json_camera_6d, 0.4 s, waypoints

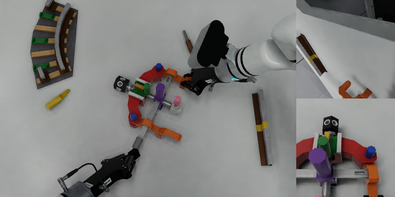R 95 -44 822, -45 12 88, 39 -86 32, 14. L -29 123 756, 68 -47 56, -65 -3 76, 0. Camera 790, 0 -35 -93
{"right": {"position": [0.095, -0.044, 0.822], "rotation": [-0.799, -0.494, -0.341, 0.394, -0.860, 0.323], "gripper": 0.014}, "left": {"position": [-0.029, 0.123, 0.756], "rotation": [0.339, 0.884, 0.322, -0.648, -0.028, 0.761], "gripper": 0.000}}

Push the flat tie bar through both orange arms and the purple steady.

{"right": {"position": [0.095, -0.044, 0.822], "rotation": [-0.799, -0.495, -0.342, 0.394, -0.860, 0.323], "gripper": 0.000}, "left": {"position": [-0.027, 0.118, 0.758], "rotation": [0.337, 0.884, 0.323, -0.650, -0.030, 0.760], "gripper": 0.000}}
